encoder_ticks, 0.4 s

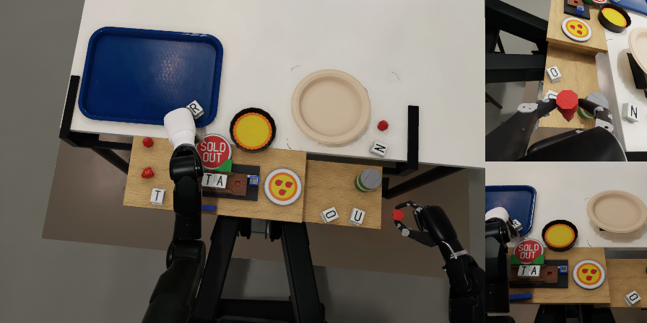R joints 1 -51 -8 -12 -1 0 29, 371 -328 119, 18 71 -68, 96 2 27, 25, tips 0 101 182, 1 141 180, -8 100 123, -30 101 120, -51 110 120. L joints -42 0 14 8 100 9 -56, 568 216 77, 26 -34 -90, 87 48 7, 55, tips 13 99 186, 12 167 185, 14 106 127, 37 110 123, 59 116 121. Camera 226 54 1233, 22 2 -98, 9 -100 0
2059,1471,1956,1917,2032,2047,2381,25,0,101,182,1,141,180,-8,100,123,-30,101,120,-51,110,120,1566,2049,2206,2143,3184,2148,1415,55,13,99,186,12,167,185,14,106,127,37,110,123,59,116,121

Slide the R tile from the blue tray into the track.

2059,1471,1956,1917,2032,2047,2381,9,0,101,182,1,141,180,-8,100,123,-30,101,120,-51,110,120,1484,2051,2307,2306,3223,2193,1527,62,13,99,186,12,166,185,14,106,127,37,110,123,59,116,121
